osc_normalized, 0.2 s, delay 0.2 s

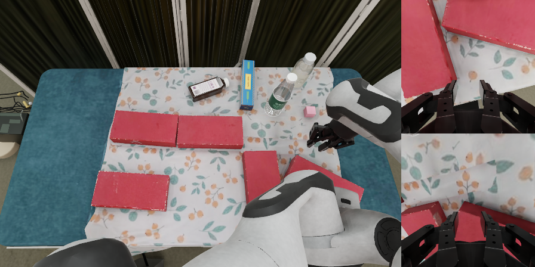R 500 -387 115, -13 24 -96, -25 -95 -20, 34. L 266 -320 116, 14 -1 -99, -22 -97 -2, 35. Camera 222 -9 852, 38 0 -93, 4 -100 1

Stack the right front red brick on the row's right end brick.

[-0.035, -0.090, -0.018, 0.018, 0.002, -0.062, 0.06, 0.037, -0.056, -0.020, -0.018, -0.021, -0.054, 0.07]
